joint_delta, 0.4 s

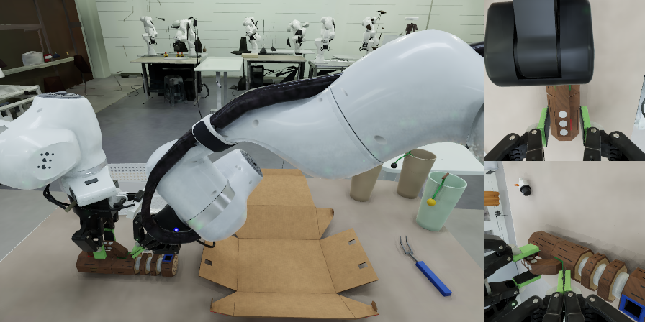R joints 36 23 28 -114 72 165 -8, 337 234 71, -1 75 -66, -1 -66 -75, 0. L joints -21 -31 3 -158 3 127 72, 336 305 78, -1 0 -100, -100 1 1, 40. Camera -99 -21 540, 88 4 -47, 5 -100 1

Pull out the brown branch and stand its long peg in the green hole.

R507525502517505516489500 L500505500499500506500460
